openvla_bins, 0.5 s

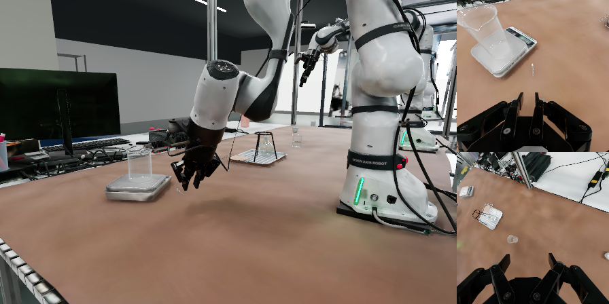R 468 -425 1758, -35 94 -4, 2 5 100, 87. L -106 92 781, -27 75 60, 84 -12 54, 30. Camera 310, 0 -98 -21

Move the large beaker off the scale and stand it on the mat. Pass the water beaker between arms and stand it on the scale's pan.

111 190 105 110 40 158 253 84 82 136 98 116 100 255
